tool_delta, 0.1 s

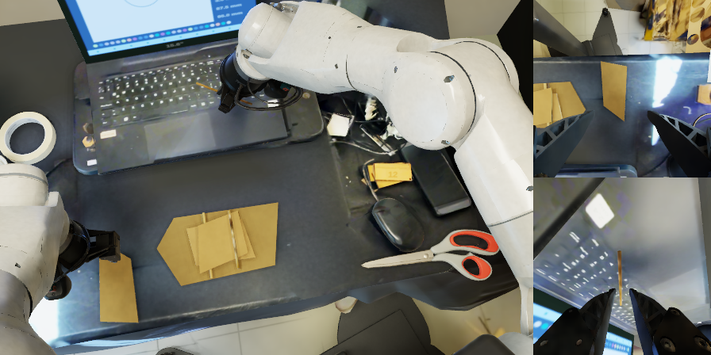R -83 912 498, -37 91 16, -40 0 -92, 23. L -291 863 158, 1 100 -7, -99 0 -15, 81. Camera 965, 0 94 33, 100 0 0

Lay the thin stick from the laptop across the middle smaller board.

R501499508500500500501 L500500500500500500501
